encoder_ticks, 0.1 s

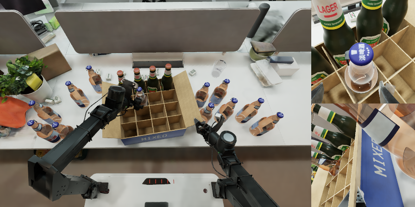R joints 7 57 13 29 -22 52, 305 -196 154, 84 49 -24, 9 -56 -82, 4. L joints -26 87 69 -18 -2 0, 413 114 208, 70 -33 -63, -42 -91 0, 61. Camera -8 2 896, 48 0 -87, 0 -100 0
2133,2692,2199,2377,1796,2639,4,1754,3032,2830,1839,2030,2051,61

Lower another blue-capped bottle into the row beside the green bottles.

2133,2692,2199,2377,1796,2639,0,1785,2957,2776,1807,2045,2064,62
